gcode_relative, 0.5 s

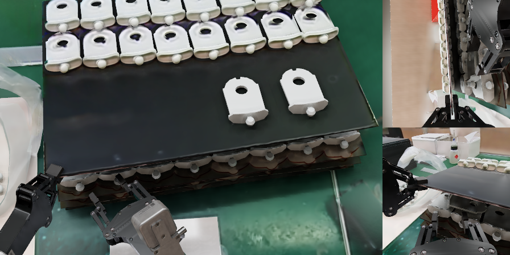R 396 128 101, 84 53 -14, 53 -85 0, 40. L 420 201 140, 86 -47 -17, -20 0 -98, 4. Camera 118 40 905, 42 -5 -91, -11 -99 0

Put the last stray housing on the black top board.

T1 G91 G1 X35.7 Y24.9 Z-2.6 A-2.6 B4.3 C-5.1 S21.7
T2 G91 G1 X0.0 Y0.0 Z0.0 A0.0 B0.0 C0.0 S0.0
